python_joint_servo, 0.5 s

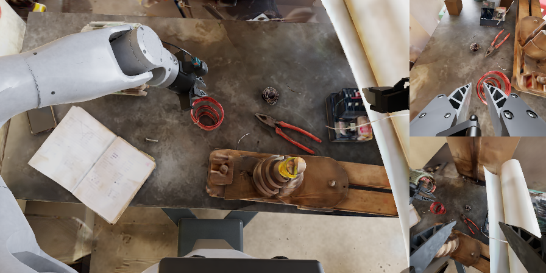R joints -32 19 33 -135 116 50 -19, 347 -295 372, 53 16 -84, 27 -96 -1, 82. L joints 5 -52 29 -88 -61 20 -26, 426 37 142, 9 -52 -85, -99 -17 0, 22. Camera 110 25 904, 25 0 -97, 2 -100 0
right.servo_j([-0.550, 0.336, 0.577, -2.354, 2.030, 0.872, -0.337])
right.gripper.move(0.082)
left.servo_j([0.083, -0.908, 0.510, -1.532, -1.068, 0.354, -0.450])
left.gripper.move(0.022)

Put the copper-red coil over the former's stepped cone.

left.servo_j([0.117, -0.932, 0.511, -1.492, -1.060, 0.328, -0.444])
left.gripper.move(0.021)
